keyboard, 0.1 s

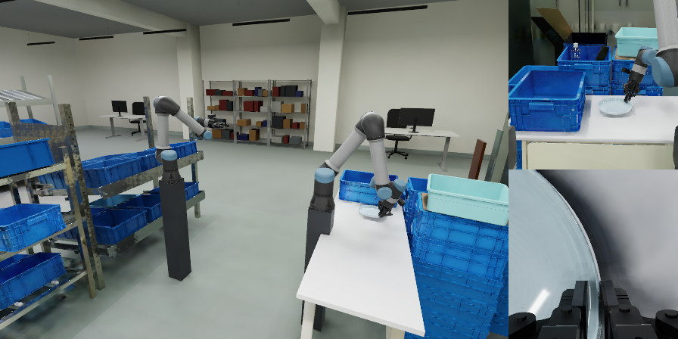R 854 822 1670, -10 91 41, 22 42 -88, 8. L -235 314 2291, 92 11 -36, -37 1 -93, 85. Camera 863, 0 29 96, 100 0 0

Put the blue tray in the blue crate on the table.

R> r29 w1 x8
